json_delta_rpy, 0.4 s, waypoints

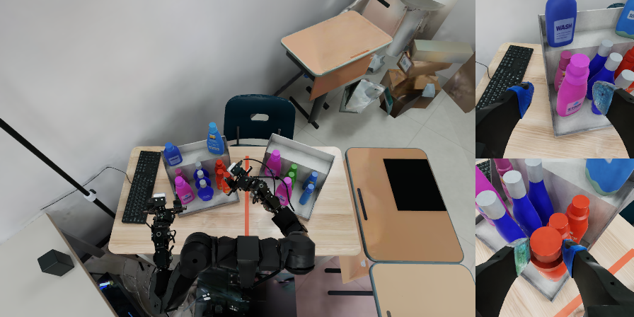R 380 92 236, 52 69 -50, 81 -59 2, 29. L 256 329 302, 93 13 -35, 14 -99 -1, 60. Camera -180 11 1345, 51 3 -86, 3 -100 -2

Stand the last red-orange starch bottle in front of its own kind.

{"right": {"position": {"x": -3.6, "y": 9.8, "z": -33.8}, "rotation": {"roll": 0.3, "pitch": 1.4, "yaw": 1.0}, "grip": 0.00}, "left": {"position": {"x": 0.0, "y": -0.1, "z": 0.1}}}
